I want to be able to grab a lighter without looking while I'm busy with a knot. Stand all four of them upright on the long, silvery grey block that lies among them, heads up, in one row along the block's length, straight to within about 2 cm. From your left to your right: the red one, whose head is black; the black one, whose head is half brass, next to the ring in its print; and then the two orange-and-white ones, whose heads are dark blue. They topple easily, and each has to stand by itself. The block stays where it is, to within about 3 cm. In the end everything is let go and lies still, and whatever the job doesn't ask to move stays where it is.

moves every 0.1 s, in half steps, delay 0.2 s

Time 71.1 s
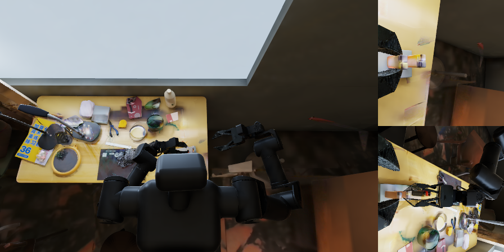C571 R537788321416552486483500599047e606746245 L504830322573567511514501401021e420767240

hold
hold
L498500499500500500527
L498500499500500500527
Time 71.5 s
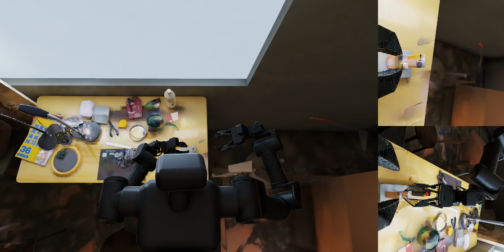C571 R537788321416552486483500599047e606746245 L504830322573567511514500401021e420767240

L490492499500500500522
L484482498500500500509
L456452494
L433424488e442478478
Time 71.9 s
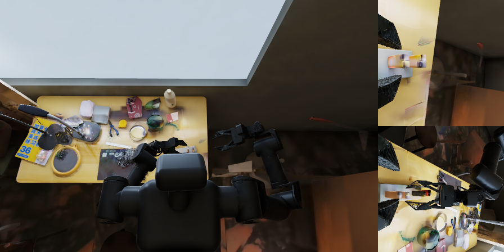C571 R537788321416552486483500599047e606746245 L503828322573567511515500401046e417766239

L418412490e434472476
L418412488
L450448493
L482484499
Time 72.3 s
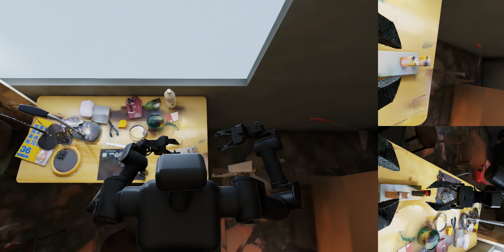C571 R537788321416552486483500599047e606746245 L488812320573567510514500401046e409763235

hold
hold
hold
hold
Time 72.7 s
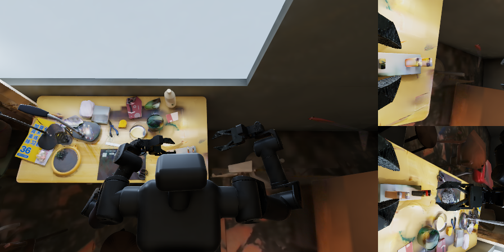C571 R537788321416552486483500599047e606746245 L486810320573567511515501401046e406761234

hold
hold
hold
hold
